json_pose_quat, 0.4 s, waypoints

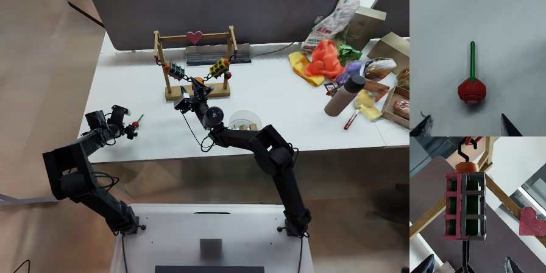R 484 92 240, 82 48 30, 14 -69 71, 56. L 405 370 54, 67 -21 -71, -31 -95 -1, 54. Camera -95 13 865, 48 2 -87, 1 -100 -1
{"right": {"position": [0.484, 0.092, 0.240], "rotation": [0.125, 0.457, 0.374, 0.797], "gripper": 0.056}, "left": {"position": [0.405, 0.370, 0.054], "rotation": [0.056, 0.913, -0.146, 0.376], "gripper": 0.054}}

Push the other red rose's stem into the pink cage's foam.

{"right": {"position": [0.489, 0.105, 0.243], "rotation": [0.163, 0.441, 0.373, 0.800], "gripper": 0.057}, "left": {"position": [0.403, 0.370, 0.053], "rotation": [0.062, 0.915, -0.149, 0.371], "gripper": 0.055}}
